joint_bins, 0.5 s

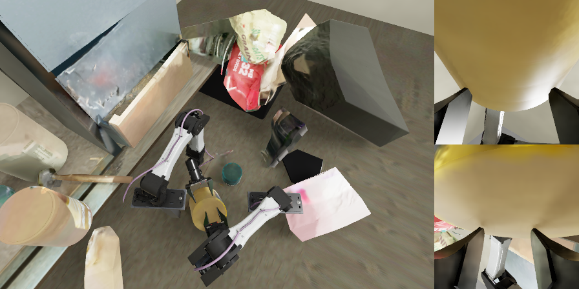R joints 131 165 66 -19 51 -56, -16 22 199, 79 28 -55, -34 94 -2, 52. L joints -24 171 69 -37 40 -28, 58 71 198, -80 -35 -50, 40 -92 0, 84. Camera -189 -18 1234, 46 3 -89, 4 -100 -1

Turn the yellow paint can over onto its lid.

155 126 138 127 98 136 154 133 133 137 116 125 135 249
